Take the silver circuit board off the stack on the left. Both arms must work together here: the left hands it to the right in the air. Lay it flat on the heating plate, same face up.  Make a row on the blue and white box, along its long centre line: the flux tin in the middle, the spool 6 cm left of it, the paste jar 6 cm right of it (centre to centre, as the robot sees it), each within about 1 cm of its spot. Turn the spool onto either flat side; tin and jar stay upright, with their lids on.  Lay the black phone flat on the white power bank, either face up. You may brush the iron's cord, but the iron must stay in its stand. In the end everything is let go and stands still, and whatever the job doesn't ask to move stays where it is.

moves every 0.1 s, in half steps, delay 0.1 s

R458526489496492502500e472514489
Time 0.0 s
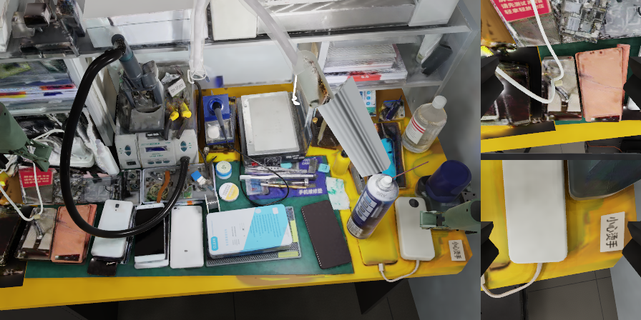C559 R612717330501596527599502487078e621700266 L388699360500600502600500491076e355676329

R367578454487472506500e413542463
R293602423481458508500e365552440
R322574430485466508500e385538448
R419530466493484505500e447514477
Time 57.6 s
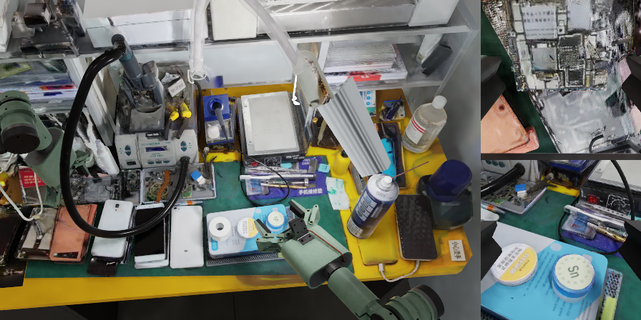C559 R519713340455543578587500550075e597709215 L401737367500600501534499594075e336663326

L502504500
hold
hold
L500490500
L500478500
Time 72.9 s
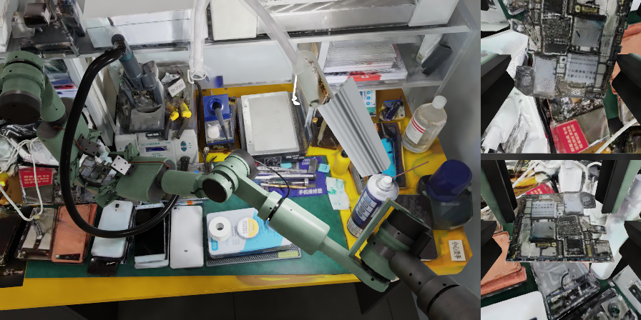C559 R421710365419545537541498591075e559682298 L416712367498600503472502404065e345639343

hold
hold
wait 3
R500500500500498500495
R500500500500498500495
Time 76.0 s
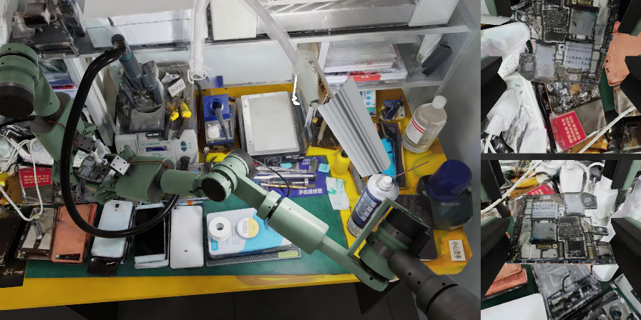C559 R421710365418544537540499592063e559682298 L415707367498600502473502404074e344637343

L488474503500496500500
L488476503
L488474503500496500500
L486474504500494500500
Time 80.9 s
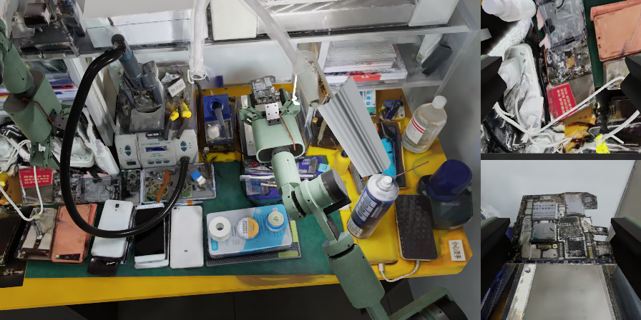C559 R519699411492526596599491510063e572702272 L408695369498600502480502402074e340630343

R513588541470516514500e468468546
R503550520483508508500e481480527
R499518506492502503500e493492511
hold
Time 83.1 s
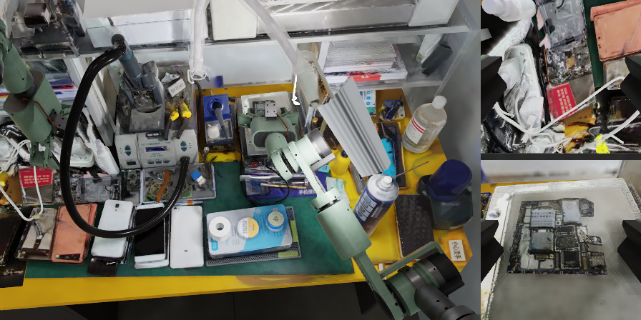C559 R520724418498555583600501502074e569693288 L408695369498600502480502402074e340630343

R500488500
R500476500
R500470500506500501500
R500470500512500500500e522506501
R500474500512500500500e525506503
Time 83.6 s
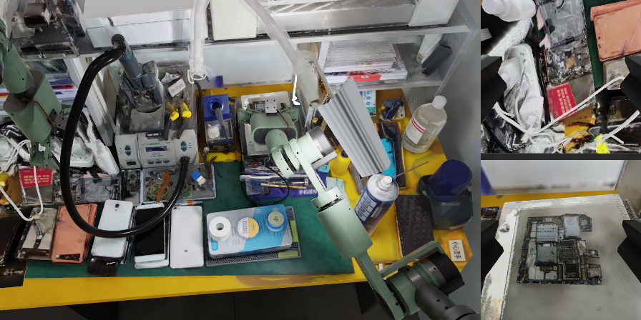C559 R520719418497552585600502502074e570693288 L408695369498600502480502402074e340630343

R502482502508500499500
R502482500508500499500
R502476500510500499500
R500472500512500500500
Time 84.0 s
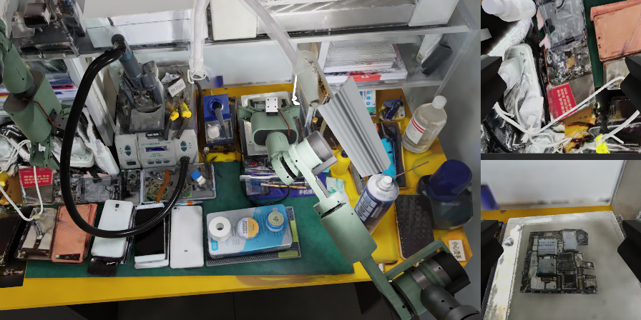C559 R520714418498546589600501502074e573694288 L408695369498600502480502402074e340630343

R500480500508500501500e519500506
R500494500e517498510
hold
hold
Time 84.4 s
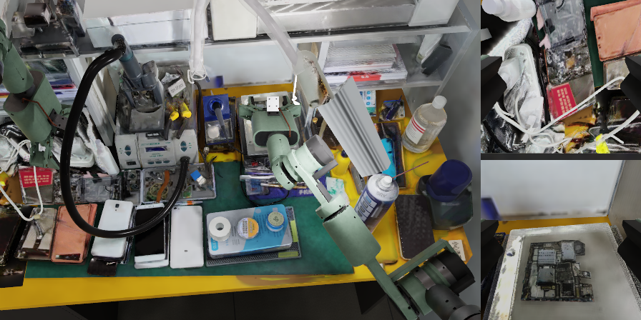C559 R521712418498542591600501502074e576695288 L408695369498600502480502402074e340630343

hold
hold
hold
hold
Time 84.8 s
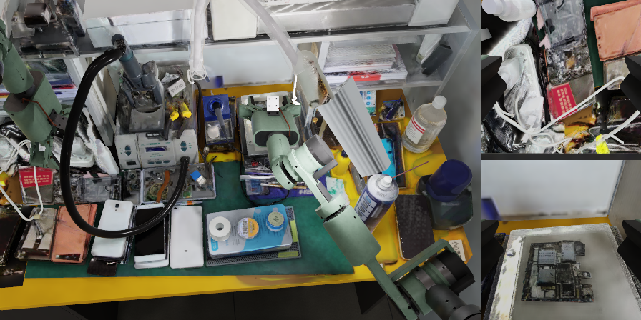C559 R521712418498542591600501502074e576694288 L408695369498600502480502402074e340630343

hold
hold
hold
hold
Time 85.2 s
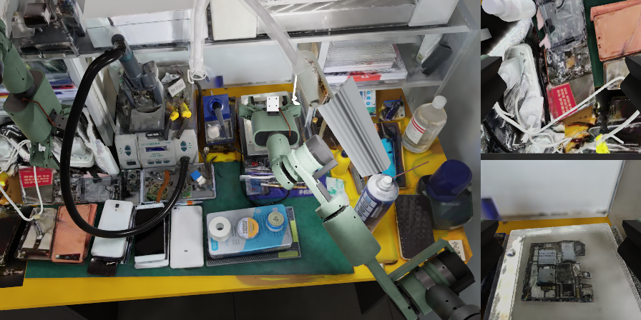C559 R521712418498542591600501502074e576694288 L408695369498600502480502402074e340630343

hold
hold
hold
hold
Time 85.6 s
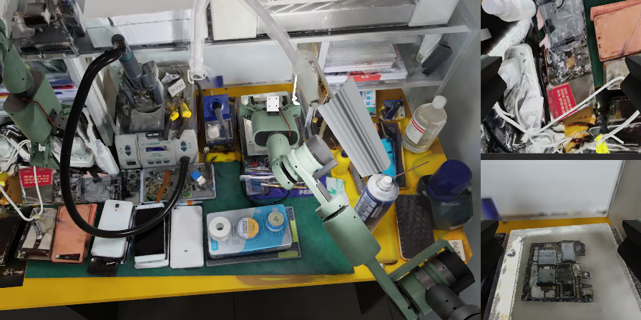C559 R521712418498542591600501502074e575694288 L408695369498600502480502402074e340630343

done
